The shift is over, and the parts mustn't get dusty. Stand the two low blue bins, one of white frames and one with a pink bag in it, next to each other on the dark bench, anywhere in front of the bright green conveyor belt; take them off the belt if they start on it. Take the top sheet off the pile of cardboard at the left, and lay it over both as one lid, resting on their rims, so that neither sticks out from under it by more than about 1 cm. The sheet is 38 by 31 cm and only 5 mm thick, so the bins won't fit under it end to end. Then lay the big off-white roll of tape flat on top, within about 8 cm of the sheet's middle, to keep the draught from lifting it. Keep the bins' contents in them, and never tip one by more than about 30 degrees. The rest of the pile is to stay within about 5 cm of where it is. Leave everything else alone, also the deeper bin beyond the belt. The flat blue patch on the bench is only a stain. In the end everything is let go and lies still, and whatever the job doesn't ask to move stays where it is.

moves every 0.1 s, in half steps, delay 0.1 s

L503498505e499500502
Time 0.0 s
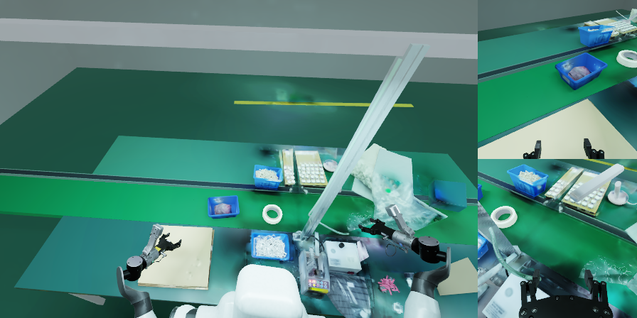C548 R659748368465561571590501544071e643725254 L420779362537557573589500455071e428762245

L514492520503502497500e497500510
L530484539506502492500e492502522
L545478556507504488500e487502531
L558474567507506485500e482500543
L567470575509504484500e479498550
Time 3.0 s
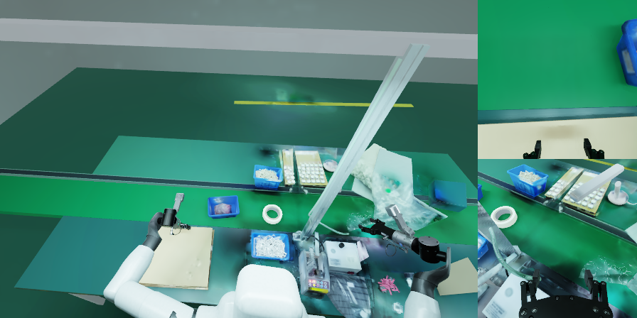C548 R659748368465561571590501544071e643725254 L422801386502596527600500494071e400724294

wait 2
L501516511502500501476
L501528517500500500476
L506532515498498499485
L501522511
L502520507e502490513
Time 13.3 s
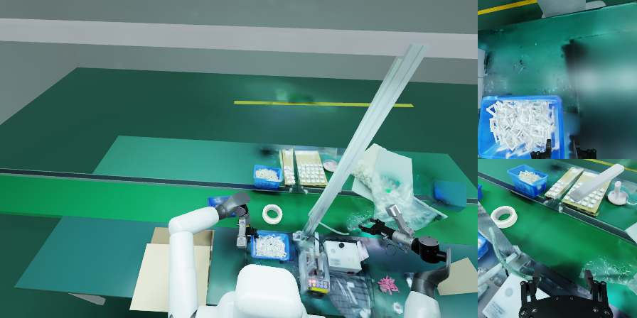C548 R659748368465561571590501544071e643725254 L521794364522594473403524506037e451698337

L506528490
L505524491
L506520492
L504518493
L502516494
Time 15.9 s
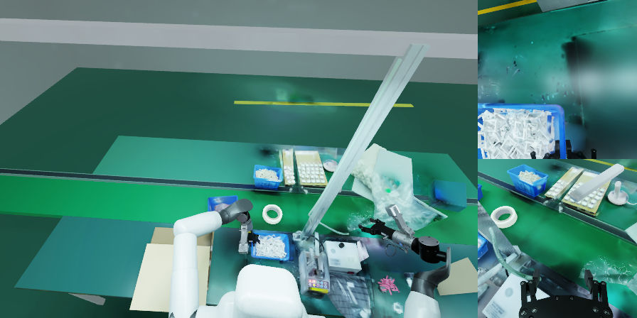C548 R659748368465561571590501544071e643725254 L523803361521594472403524506010e453704337

L475456474501504498492
L462478458501506498492
L459490450500506500492
L460492451
L459494447500504497492
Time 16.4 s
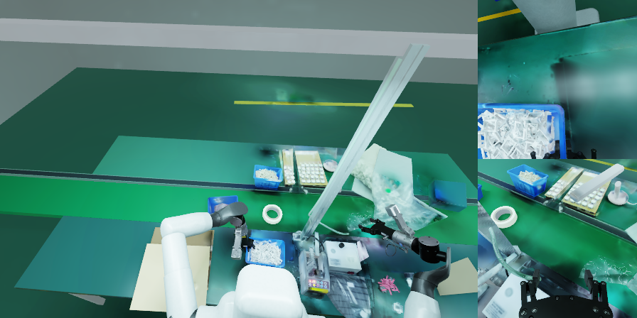C548 R659748368465561571590501544071e643725254 L514798351519594472403523510010e442697335

L457494448500506497492
L459494450501506498492
L459494447
L459494447498504499492
L459496450498506499492
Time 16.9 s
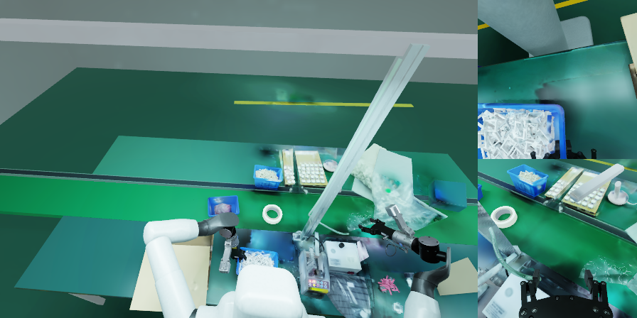C548 R659748368465561571590501544071e643725254 L503797337519594471404523515010e428695329

L465496455
L471496460500502497492
L478496471501502498492
L487496481
L494506492
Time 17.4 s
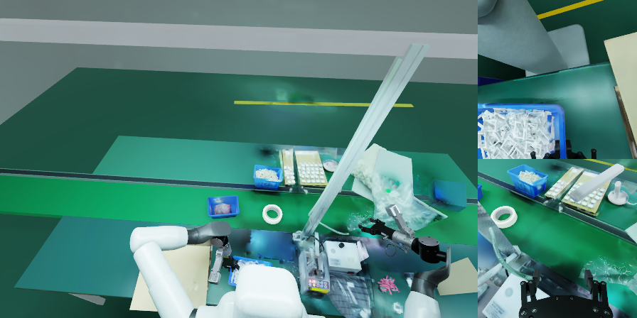C548 R659748368465561571590501544071e643725254 L495797327518594470405524518010e420695323

L495516496
L498518493498502499492
L497514495
L498510496
L500508497
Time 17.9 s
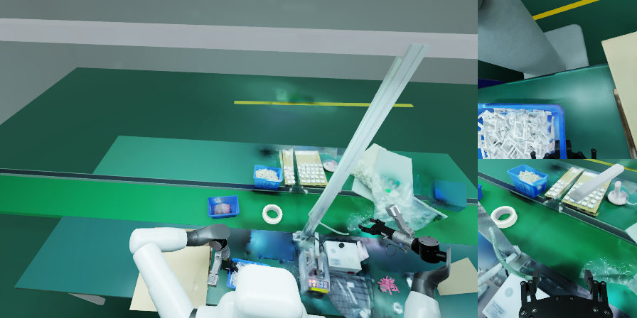C548 R659748368465561571590501544071e643725254 L493801326518594470405524519010e419696323

L500508497
L500508497
L500508497
L498506499e494512495
L500502500e494510495
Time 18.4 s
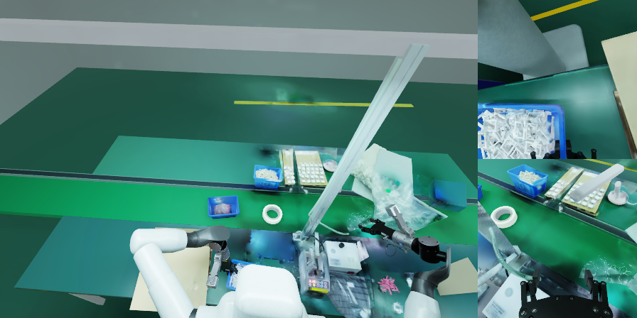C548 R659748368465561571590501544071e643725254 L493803325517594470405524519010e419698323

hold
hold
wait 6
L500498500500500500528
L500498500500500500528
L500500500500500500521
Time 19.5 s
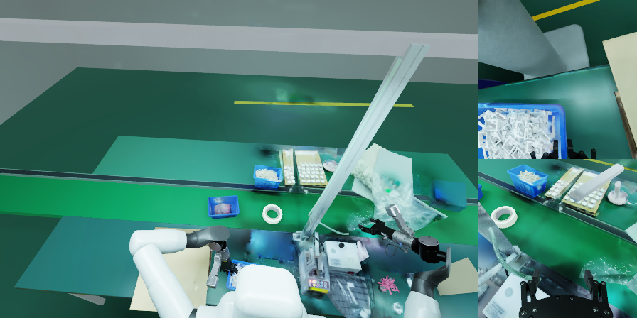C548 R659748368465561571590501544071e643725254 L493803325518594470405525519023e418699322

L500500500500500500505
L497500500
L497500500
L500502500
L495472506
L491444514
L492430522
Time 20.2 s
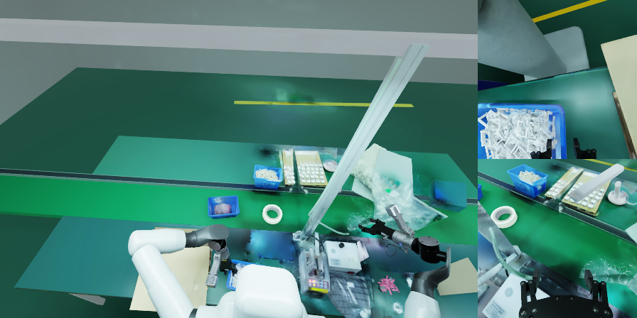C548 R659748368465561571590501544071e643725254 L492799325518593469405525519036e417697322

L492430522
L496458515
L498488509
hold
hold
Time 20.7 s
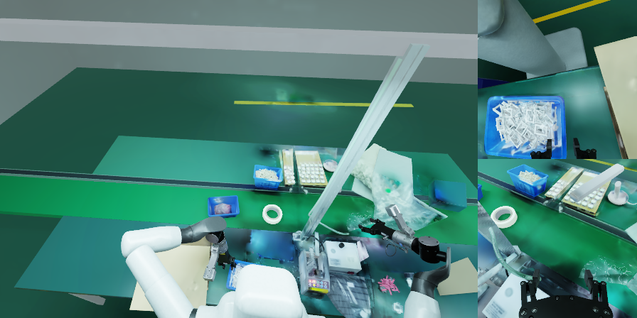C548 R659748368465561571590501544071e643725254 L491789328518594470405525519036e415691319

L508498499498498499500e502502501
L534494494495494490500e502508504
L570486491491486479500e503518505
L604474488487478468500e504528508
L631456490482470459500e505538510
L649436497479464451500e506546508
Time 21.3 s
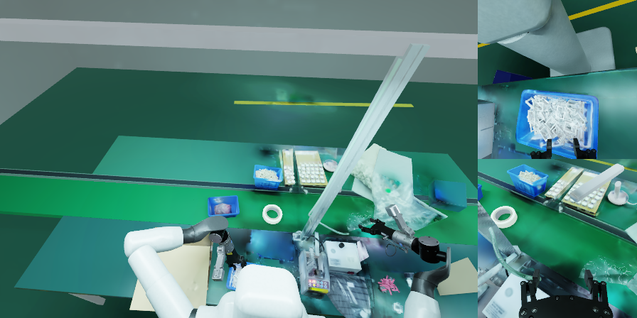C548 R659748368465561571590501544071e643725254 L508784327539586467410543504036e416696320

L659416513474458444500e506554508
L659394535469450440500e509564505
L646376563466442438500e509570502
L620364593462436437500e508574496
L583364628459430437500e509578489
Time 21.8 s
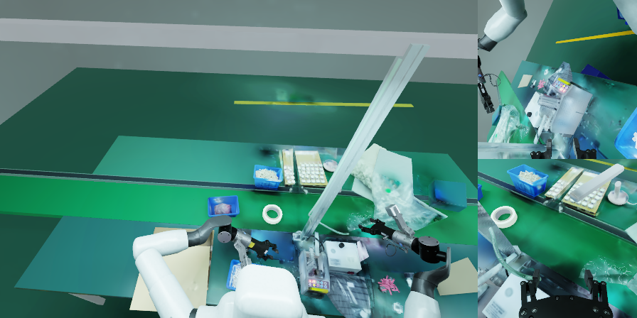C548 R659748368465561571590501544071e643725254 L548755337589541481455576453036e417710321

L540376657455426439500e507582482
L493402679451422443500e508584475
L444438696448418451500e507582467
L399482695447416458500e505580460
L359528682444416464500e505576454
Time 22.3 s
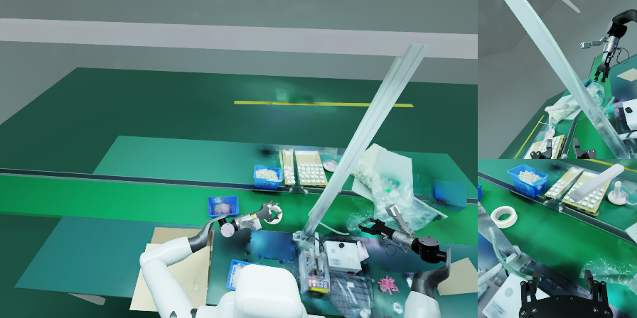C548 R659748368465561571590501544071e643725254 L548728383589496545541549423036e419730315

L332572656442418469500e504572449
L315608624441422477500e502566444
L310636583443428484500e502560442
L309650546444434489500e502552439
L321654511445442493500e501546440
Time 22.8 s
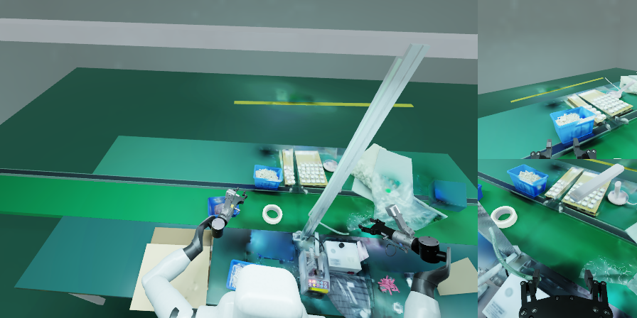C548 R659748368465561571590501544071e643725254 L507747416543514589590505456036e420746304

L337646486450450497500e501538443
L357634465454458498500e501530449
L380614456462464499500e500524453
L405590457469472500500e501518462
L434566463479482500500e500512472
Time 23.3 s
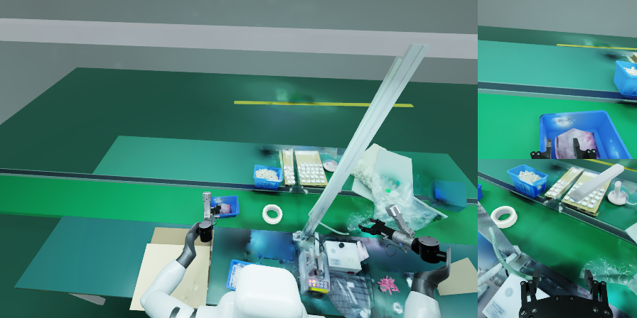C548 R659748368465561571590501544071e643725254 L465784411502555584600492503036e420755290

L462538476487490500500e500508482
L485520487493496499500e501504493
L495506496
L498506499
L498504499
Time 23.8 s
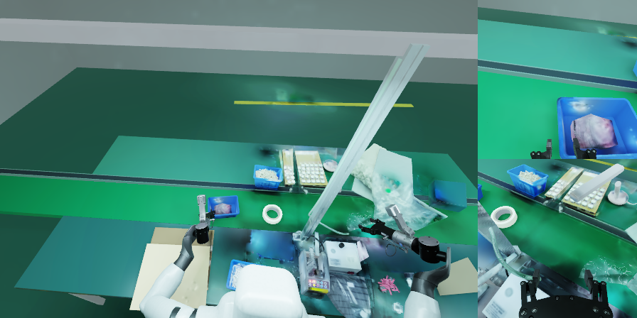C548 R659748368465561571590501544071e643725254 L458790407496561579599493510036e420756287

L500504497
hold
hold
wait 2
L501514517
L500526534
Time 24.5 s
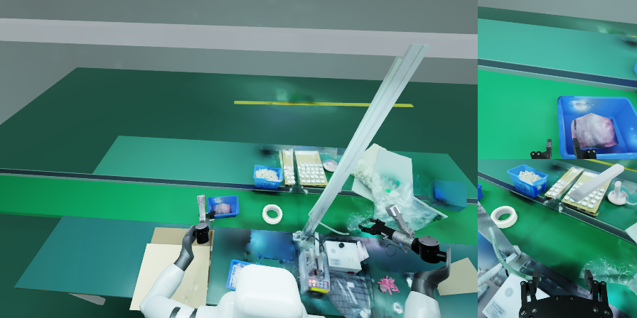C548 R659748368465561571590501544071e643725254 L458792408496562579599493510036e421756287

L499528541
L499524538
L500520531
L501514524
L499510520
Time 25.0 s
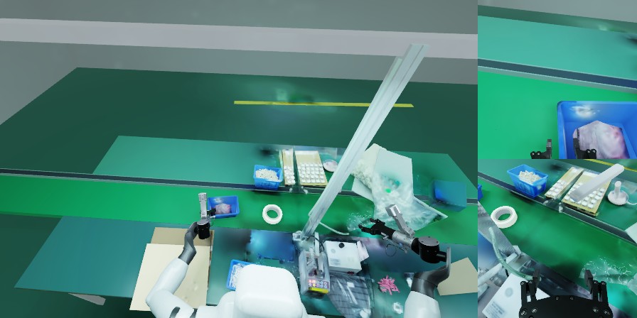C548 R659748368465561571590501544071e643725254 L458798416496562579599493510036e425757293

L500508518
L500506516
L500504513
L498504512
L501504511
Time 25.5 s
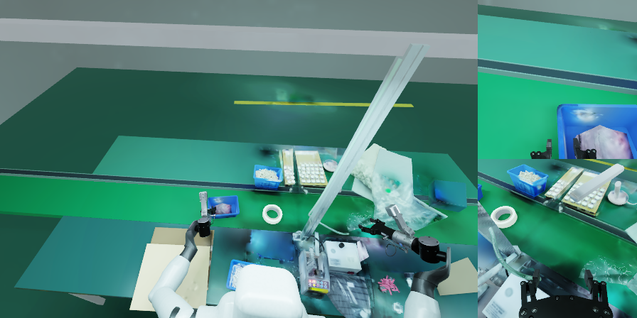C548 R659748368465561571590501544071e643725254 L458801419496562578599493510036e426757295

L501504511
L501502511
L499500507
L500498506
hold
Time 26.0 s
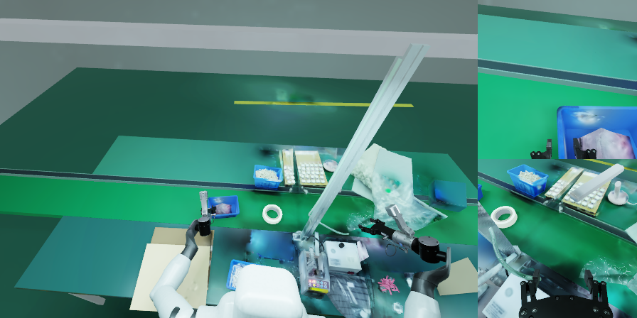C548 R659748368465561571590501544071e643725254 L458802421496562578599493510036e427757297

hold
hold
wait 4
L500500500502498501465
L500500500502498501465
L501502498500500500478
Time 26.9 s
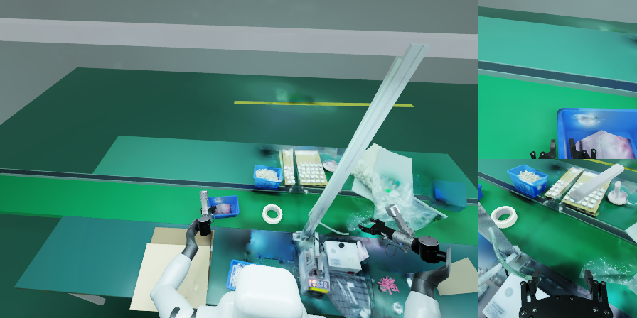C548 R659748368465561571590501544071e643725254 L458801421496561579599493511017e428757297

L501502498498500499491
L500502497500500500491
L498502499499500502491
L498468499
L498434499
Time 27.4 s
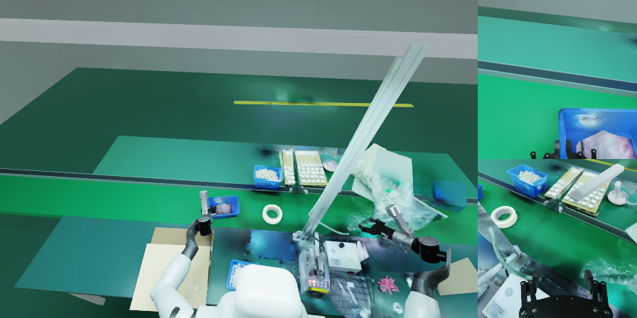C548 R659748368465561571590501544071e643725254 L458801421496562578599493511010e428756297

L513406488503502500491
L529400472506506500492
L543440458504508498492
L544478451503508500492
L546498445500510500492
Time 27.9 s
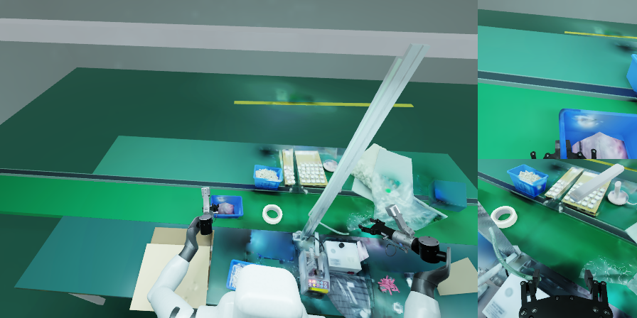C548 R659748368465561571590501544071e643725254 L465785414499561579600493507009e425756294

L532496462500506500492
L532496462501506498492
L540494453501508498492
L546498445500508500492
L534496463
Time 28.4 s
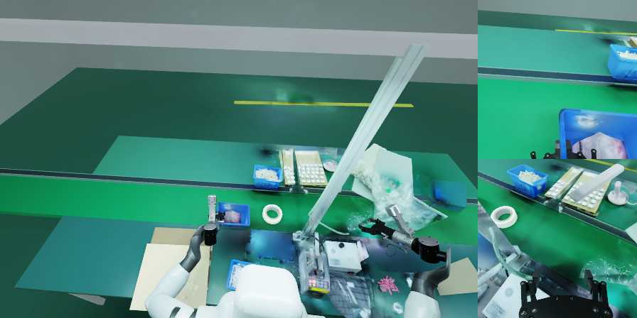C548 R659748368465561571590501544071e643725254 L475785401504562579600493500009e424758288

L535496462501506498492
L541496454501508498492
L548498446501510498492
L532496465501506498492
L532496462500506500492
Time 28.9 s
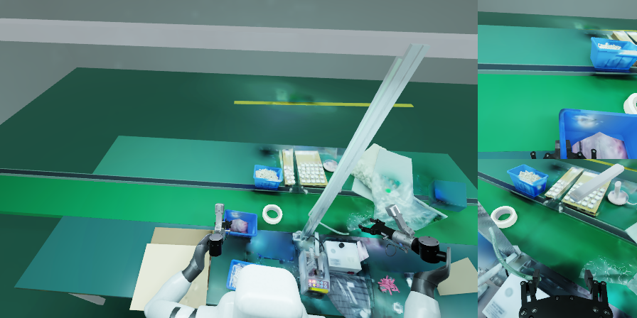C548 R659748368465561571590501544071e643725254 L485785390510562578600493493009e424760283

L540494453500508500492
L552496444501510498492
L534496463501506498492
L535498462501506498492
L541498454501506498492
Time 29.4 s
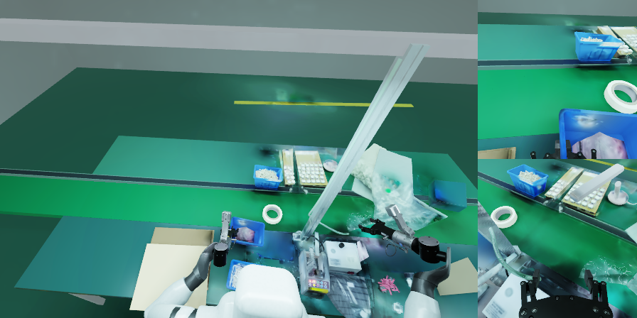C548 R659748368465561571590501544071e643725254 L494785379514562577599494487009e424761279

L553500443500510497492
L535498462501506498492
L522520474501504498492
L517536480
L514542480e505506481
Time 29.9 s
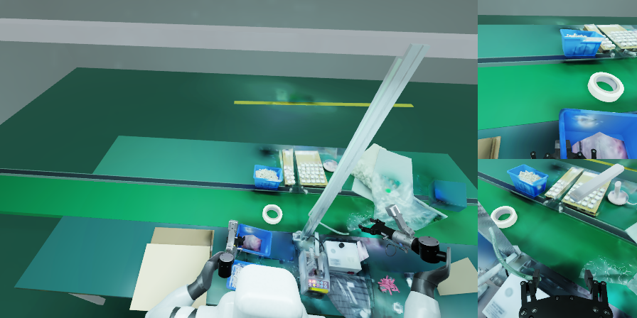C548 R659748368465561571590501544071e643725254 L503787369519561577598493481009e425763275

L510528488498502499492e507506485
L507524495
L499520502
L499518502
L499516502
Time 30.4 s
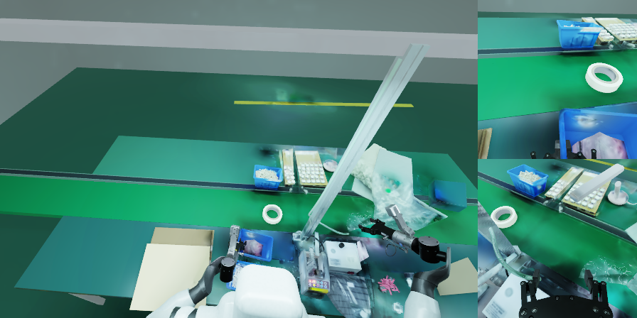C548 R659748368465561571590501544071e643725254 L504795367520561576598493480009e426763272

L499512502
L497512500
L497512500
L497514497
L497514497
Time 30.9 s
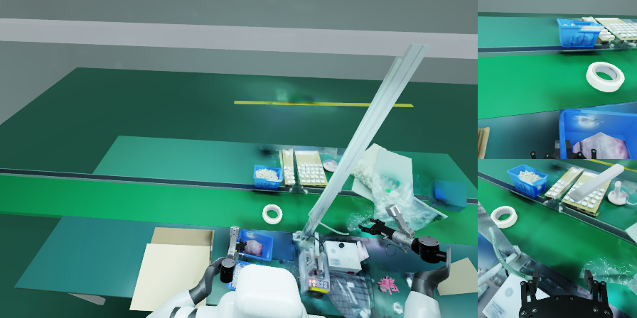C548 R659748368465561571590501544071e643725254 L505797367520561577598492480009e426763272

L497514497
L498510499
L498508499
L498506499
L498504499
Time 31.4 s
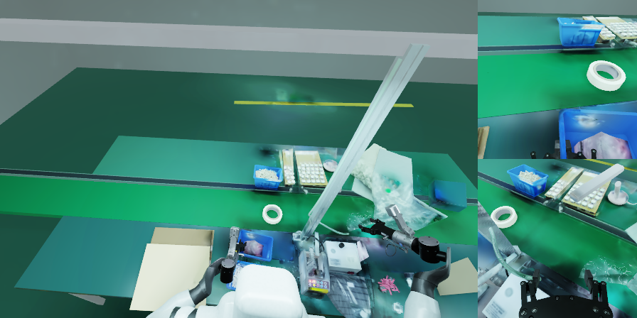C548 R659748368465561571590501544071e643725254 L504799367520561577598492480010e426763271

L498504499
L500504497
L500504497
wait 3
L498500499499500502528
L500500500499500502528
L502496504501500498521
L500496503503500500505
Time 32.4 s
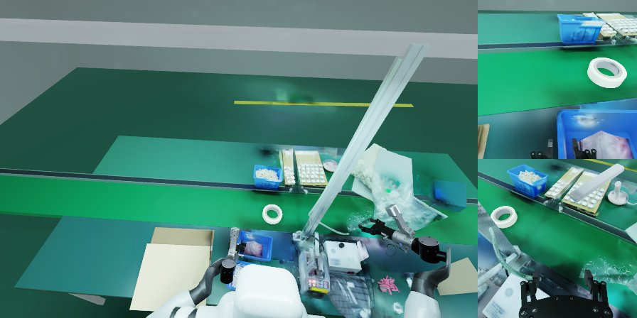C548 R659748368465561571590501544071e643725254 L504800366520562576598493480034e426763271

L499496502
hold
hold
L494474482
L488450461
L462448442505492488500
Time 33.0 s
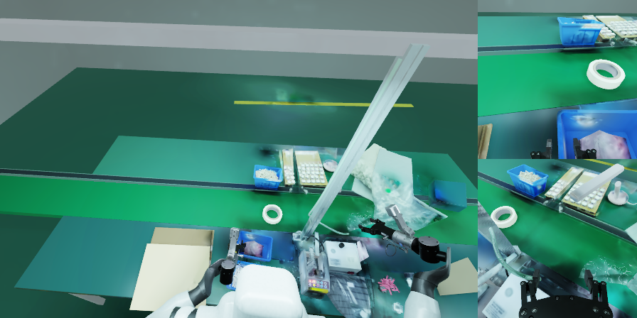C548 R659748368465561571590501544071e643725254 L503796364519561577598493481036e423761269

L439456433508482478500
L418486433510476472500
L408504438513472466500
L402518436511472468500
L404518437511472468500
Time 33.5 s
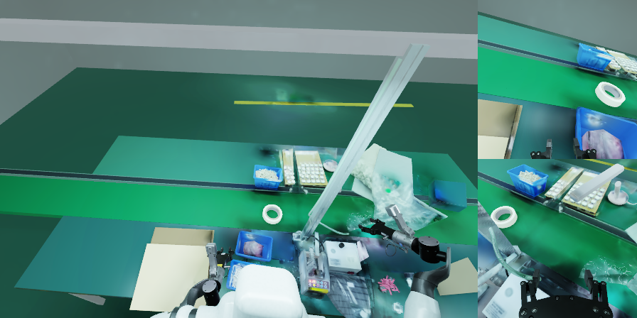C548 R659748368465561571590501544071e643725254 L485788350517547587595469498036e408746252

L406518434510470467500
L409518431510470467500
L414518428511472468500
L417518425511472468500
L424516420511470468500
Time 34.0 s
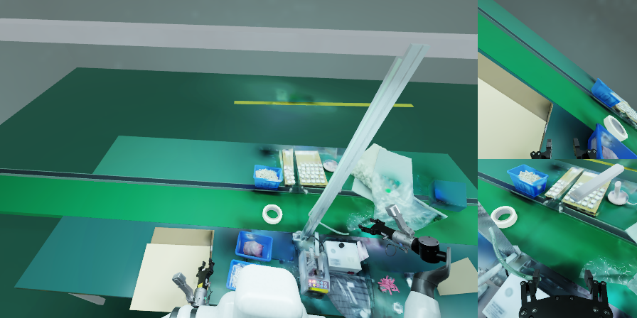C548 R659748368465561571590501544071e643725254 L462789335505530595576438516036e401728240

L429514417513470466500e510478457
L433514415513472466500e533480421
L427510410516468466500
L420508399517462462500e594466357
L415508389518460460500e615458354
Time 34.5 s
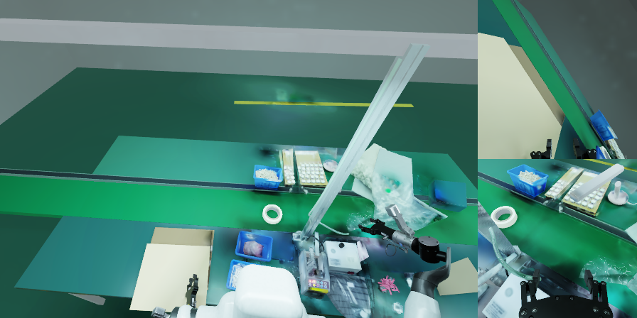C548 R659748368465561571590501544071e643725254 L447792317490520598549416522036e406722226

L410506380518456460500e612454380
L421510386514460465500
L439510399511468468500
L445508404511470468500
L456506419509476474500e577472458
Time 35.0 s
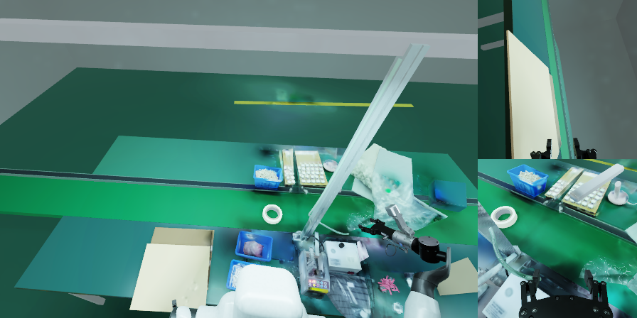C548 R659748368465561571590501544071e643725254 L429793291464513592508402517036e428714203

L466506435507482480500e579476462
L474504460503486490500
L490500487
hold
hold
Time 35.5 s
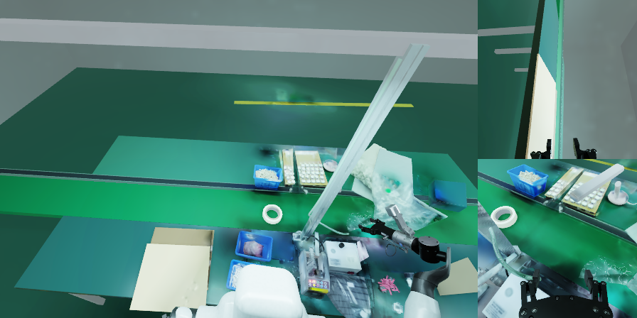C548 R659748368465561571590501544071e643725254 L423794280456514589493401512036e440711198

hold
L500526500
L502552501
L500566513e544564500
L495566522e550566503
L487550515
L485528527
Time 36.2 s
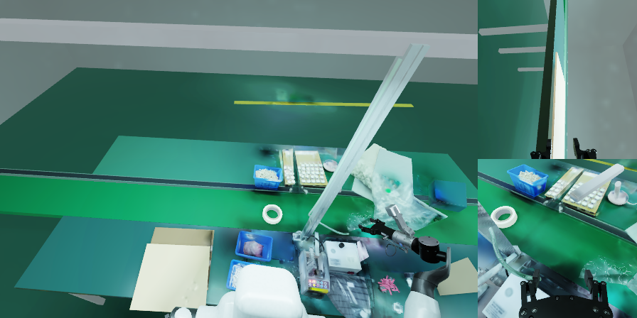C548 R659748368465561571590501544071e643725254 L423807282456514589493401513036e446722198

L483516536
L483508536
L491504524e510514503
L492502519e513512500
L490502518
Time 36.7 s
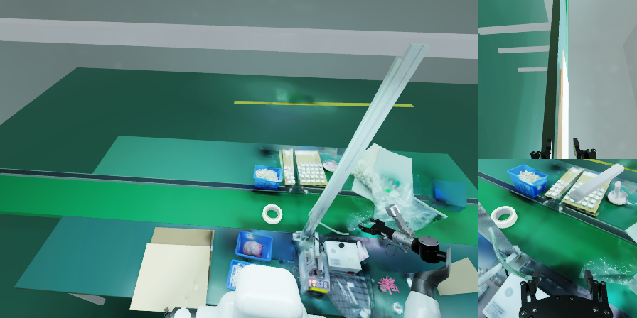C548 R659748368465561571590501544071e643725254 L419811289456514589493401513036e446728200

L492502519
L494502516
L494500513
L495500512
L495500512
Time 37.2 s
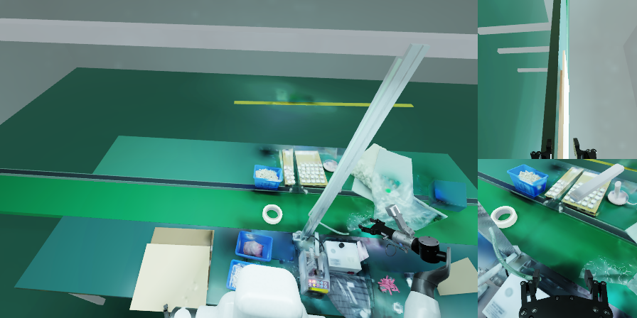C548 R659748368465561571590501544071e643725254 L418811292456514588493401513036e446729201

L495500512
L497500510
L496500507
L499500504
hold
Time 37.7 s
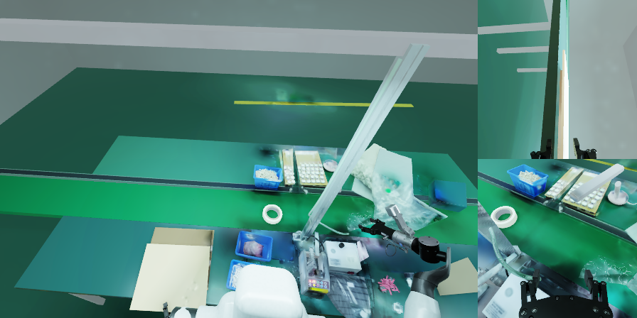C548 R659748368465561571590501544071e643725254 L417812294456514588493401512036e446730201

hold
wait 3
L500500500500500500465
L500500500500500500465
L500500500500500500478
L500502500500500500494
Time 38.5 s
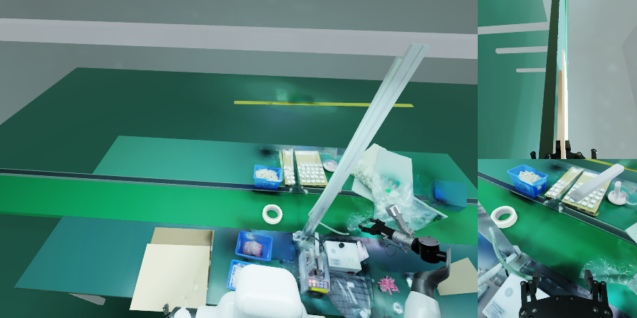C548 R659748368465561571590501544071e643725254 L417811294455513589494401512007e446730201

L500504500500500500494
L501504498497500500494
L501470508500500500494
L502438520
L507408532503504503494
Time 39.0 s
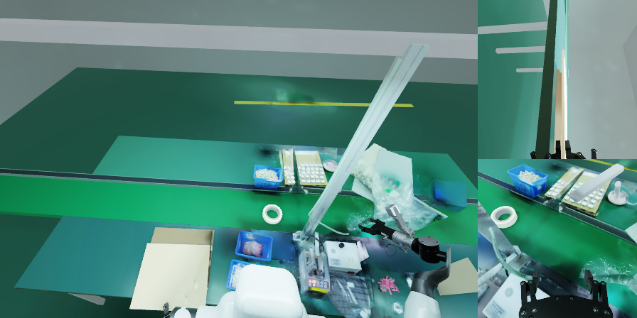C548 R659748368465561571590501544071e643725254 L417808296455514588493401512007e445728201

L512394539505506504495
L532414545504522501500
L548434551504534501500
L555460546503538503500e464478509
L558476543504540501497e467492511
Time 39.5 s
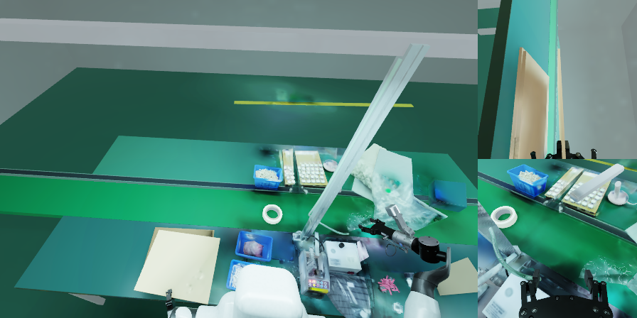C548 R659748368465561571590501544071e643725254 L425789307472512595496401511004e437716199

L553482539504538501497
L553482542504538501497
L556482542503540500497
L558482543504540501497
L558482543504540501497e465516526
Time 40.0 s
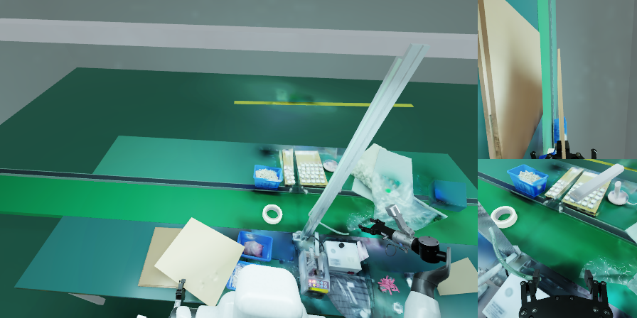C548 R659748368465561571590501544071e643725254 L440786317508511599500401511004e426715205

L556484545504540501497e470520527
L554482545506538500497
L555486544506538500497
L556488542504540501497
L556488542504540501497
